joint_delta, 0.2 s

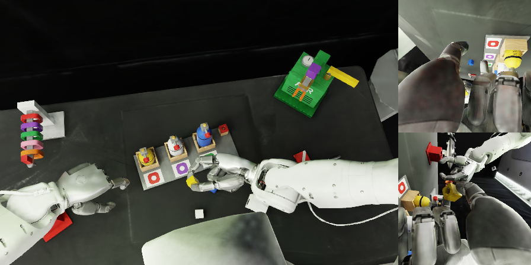R joints 100 -46 -43 111 -15 -19 18, 344 10 161, -25 95 -15, -78 -11 62, 19, tips -49 -81 197, -47 -108 197, -27 -76 100, -7 -79 93, 14 -82 85. L joints 132 -55 -77 104 -92 -33 24, 359 204 106, -4 -32 -95, 75 -64 18, 37, tips -48 72 197, -46 118 197, -26 77 98, -6 78 94, 16 80 88. Camera 170 25 1028, 32 -6 -94, -18 -98 0

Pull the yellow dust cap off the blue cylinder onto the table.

R509529490495468489476481t500500500i500500500l500500500 L500500500500500500500502t500500500i500500500m500500500
